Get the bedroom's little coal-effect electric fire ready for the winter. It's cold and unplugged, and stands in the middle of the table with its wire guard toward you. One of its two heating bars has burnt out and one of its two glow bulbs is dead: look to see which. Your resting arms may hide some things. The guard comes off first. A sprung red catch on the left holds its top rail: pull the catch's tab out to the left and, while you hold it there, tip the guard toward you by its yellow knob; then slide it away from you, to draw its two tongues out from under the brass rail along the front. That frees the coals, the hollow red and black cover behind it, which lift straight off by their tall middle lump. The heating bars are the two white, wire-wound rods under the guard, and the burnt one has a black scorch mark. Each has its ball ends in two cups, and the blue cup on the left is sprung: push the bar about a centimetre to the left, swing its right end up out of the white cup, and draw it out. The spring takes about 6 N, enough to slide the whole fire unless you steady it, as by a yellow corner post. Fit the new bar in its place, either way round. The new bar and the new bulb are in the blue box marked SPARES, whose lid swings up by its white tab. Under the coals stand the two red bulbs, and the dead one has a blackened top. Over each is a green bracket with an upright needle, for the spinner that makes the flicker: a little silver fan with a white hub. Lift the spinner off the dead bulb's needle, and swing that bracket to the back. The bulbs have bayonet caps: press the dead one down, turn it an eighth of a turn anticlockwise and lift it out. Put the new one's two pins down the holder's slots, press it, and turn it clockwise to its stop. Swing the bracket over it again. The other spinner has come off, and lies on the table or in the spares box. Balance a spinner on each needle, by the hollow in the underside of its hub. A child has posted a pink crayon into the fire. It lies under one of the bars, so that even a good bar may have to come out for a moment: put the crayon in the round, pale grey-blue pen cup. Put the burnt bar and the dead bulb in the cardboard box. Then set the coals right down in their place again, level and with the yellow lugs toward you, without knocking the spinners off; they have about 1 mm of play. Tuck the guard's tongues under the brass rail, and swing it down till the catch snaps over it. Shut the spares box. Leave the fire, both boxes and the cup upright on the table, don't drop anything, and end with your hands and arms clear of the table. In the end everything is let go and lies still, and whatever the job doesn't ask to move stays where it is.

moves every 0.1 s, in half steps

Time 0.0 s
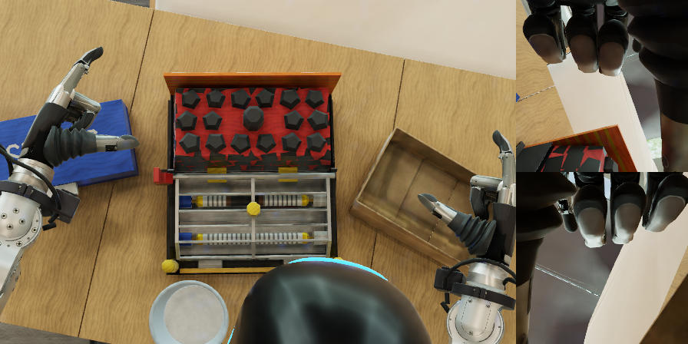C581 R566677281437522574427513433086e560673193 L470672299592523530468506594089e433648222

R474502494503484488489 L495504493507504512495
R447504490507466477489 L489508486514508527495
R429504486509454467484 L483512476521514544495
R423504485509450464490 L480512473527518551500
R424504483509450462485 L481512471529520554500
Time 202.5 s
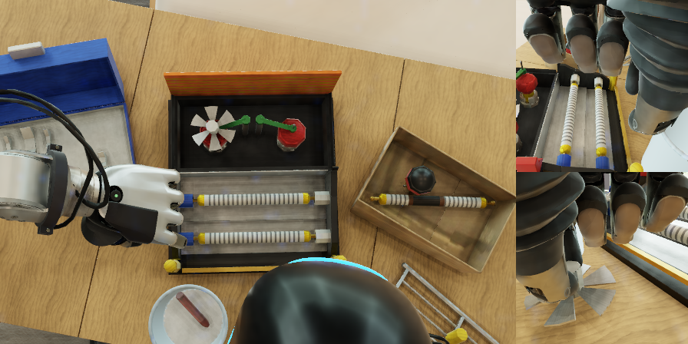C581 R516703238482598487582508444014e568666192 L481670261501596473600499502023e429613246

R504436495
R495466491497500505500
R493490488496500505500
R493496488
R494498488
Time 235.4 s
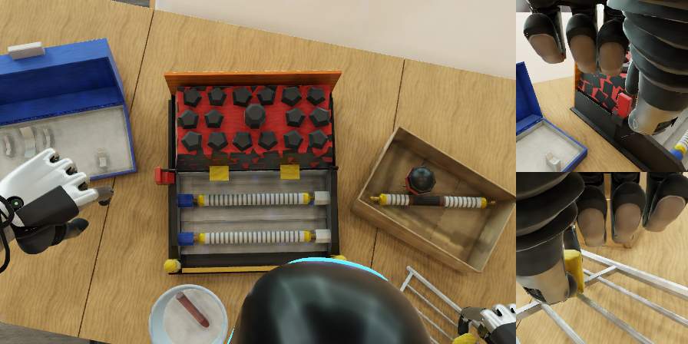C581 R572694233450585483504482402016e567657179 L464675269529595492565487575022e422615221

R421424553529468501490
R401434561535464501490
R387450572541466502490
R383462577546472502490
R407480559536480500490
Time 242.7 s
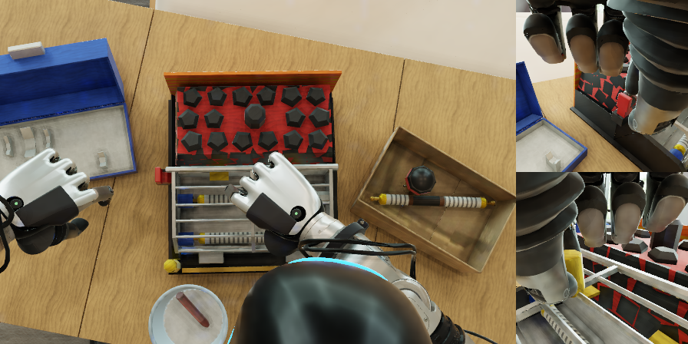C581 R508686273476596511568525431016e565671219 L464675269529595491565487575022e422615221

R505508498501500512490
R505512498503498508490
R504516500504498506490
R504522500
R502524501504500500490
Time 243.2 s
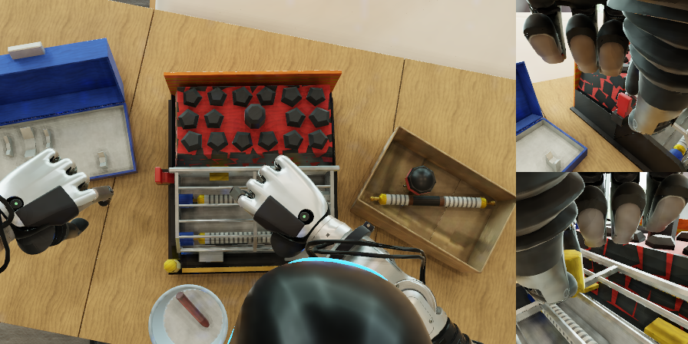C581 R509689273471595514567530432016e567671217 L464675269529595491565487575022e422615221

R500518500
R499510497
R499504497
hold
hold
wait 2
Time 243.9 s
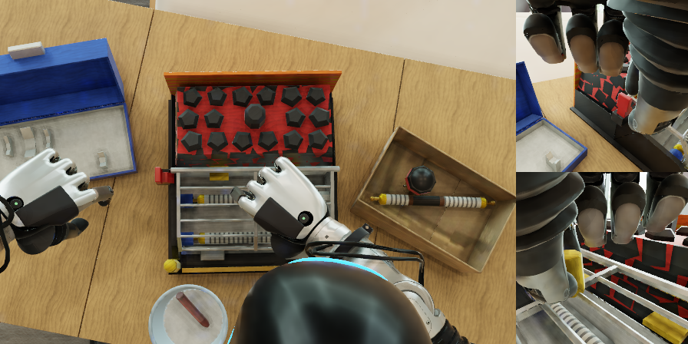C581 R509690273472595515567530432016e566671216 L464675269529595491565487575022e422615221

R499502493
R499504488
R500502487
R498502486
R499504484
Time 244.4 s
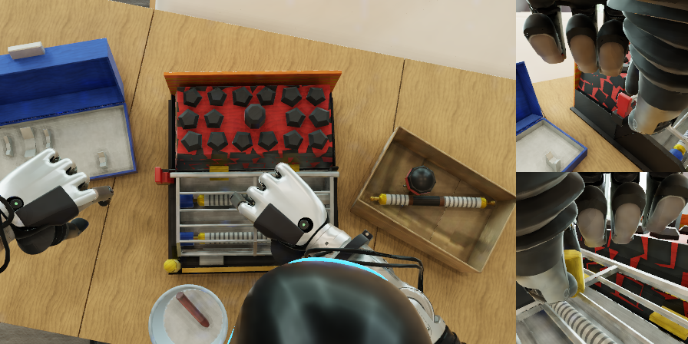C581 R509690272471595515566531432016e567671215 L464675269529595491565487575022e422615221

R499504484498498499490
R501510494487496498490
R500516504479498498490
R500522504474498499490
R501524498479500498490
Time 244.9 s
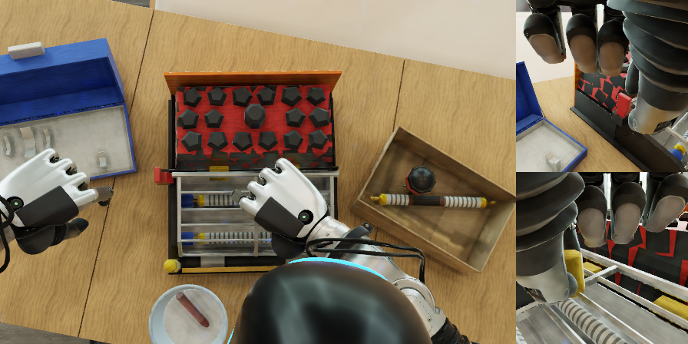C581 R509692273472596508566525430016e566671217 L464675269529595491565487575022e422615221

R502526492481498498490
R503530490480498495490
R503534488478498494490
R504538487477500493490
R506536487481502493490
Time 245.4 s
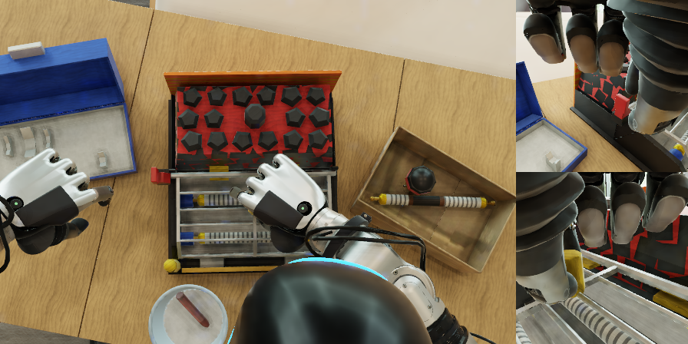C581 R509693273471596501567521429017e566671219 L464675269529595491565487575022e422615221

R507532486486502493490
R503512493494500495490
R500496500500500500490
hold
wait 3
R501502498499500497520 L484498528501492507505
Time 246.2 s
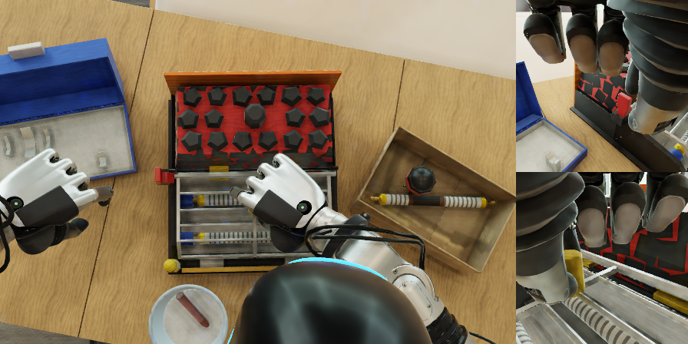C581 R509693273471596500567520429017e565671219 L464675270529595491565487575022e422615222

R501502498498500499520 L466494557501482512505
R501502498498500499513 L447490592503472517509
L433490610501464521509
R498478499 L427490618500462522513
R500458500 L422494615498460523510
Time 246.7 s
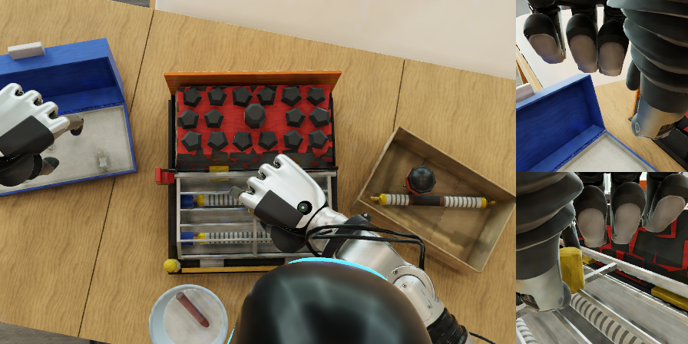C581 R509693273473596499567518428029e566671218 L454673290518598498550493586033e423618230

R521434499501506516500 L418496614498460523514
R545426499502514528500 L416498613497458525510
R574424498501522543508 L421510604493458523512
R583418503505526554508 L422520596490460526508
R594414503507530559509 L442538561483472521505
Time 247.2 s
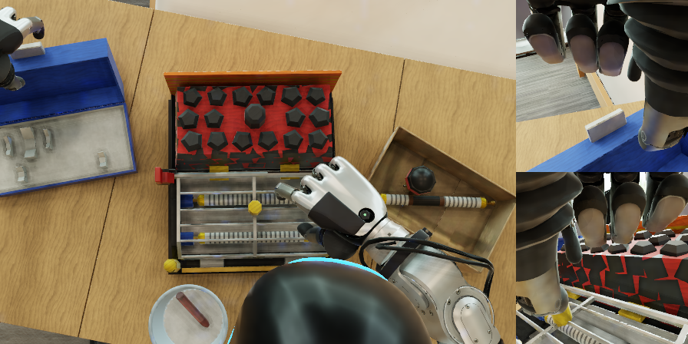C581 R522681271451587501551530419035e573664209 L442674314506600498526501597049e429625245

R598410510508532562507 L458548531479480516500
R601408511509534560508 L475534506486490511500
R602408510511536559506 L486512502494496508500
R601414507514538554506 L492496503
R600416504517538553500 L495490506
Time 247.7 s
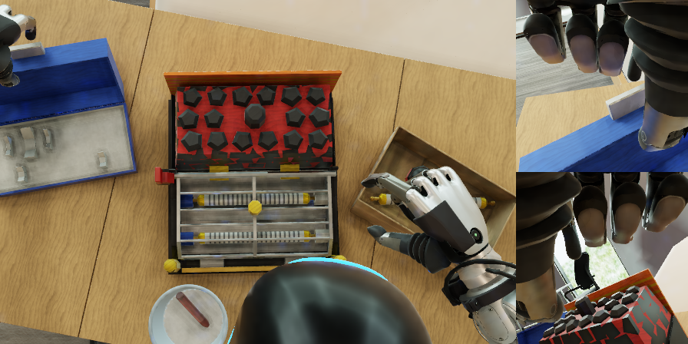C581 R543666271423561520512545411044e575660197 L439680315501599489520511597049e433628250

R595422502518540549500 L496490509
R592428498517542548500 L496488509
R589434496516544545500 L496488509
R587438495517544544500 L500488509
R583440494519546543500 L500488509
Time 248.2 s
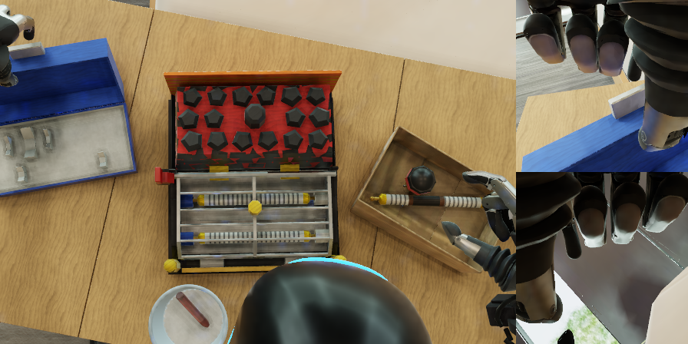C581 R561654270419529550468551420045e570662189 L438680315501599488520511597049e433628250

R581442493517546542500 L498488508
R580444492517546542500 L498488508
R578446491516546541500 L500488509
R563458493513536533500 L498488508
R547468494508528524500 L498488508
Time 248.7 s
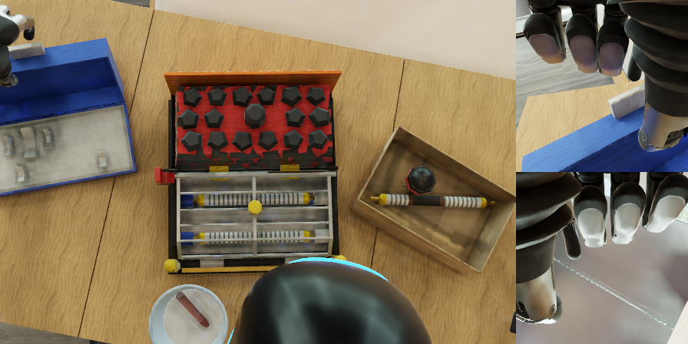C581 R577643269435501576433545441045e566664185 L438680315501599488520511597049e433628250

R526484497505514513500 L500488509
R512492497502508505500 L498488508
R505498498 L498488508
R505498498 L500488509
R505498498 L498488508
